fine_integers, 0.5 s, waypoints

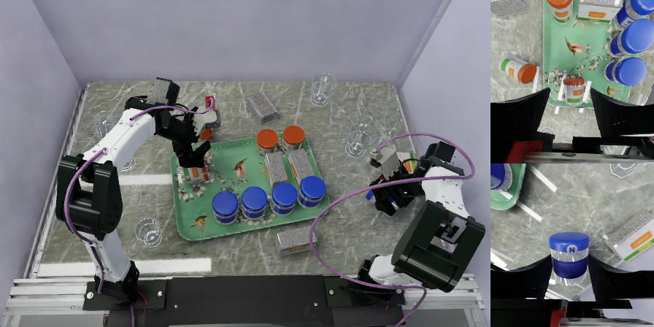R 240 -397 66, 39 29 -88, 65 -76 4, 68. L 361 129 129, 13 -64 -75, -97 -25 4, 86. Camera -180 23 962, 51 -2 -86, -2 -100 2
24043,-39699,6602,-27326,-10216,-7189,6790,36083,12868,12874,20499,-15621,7297,8561

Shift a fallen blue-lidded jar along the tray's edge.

24060,-39123,4689,-26976,-10293,-7387,2697,35688,11814,11589,24057,-17993,2444,8640
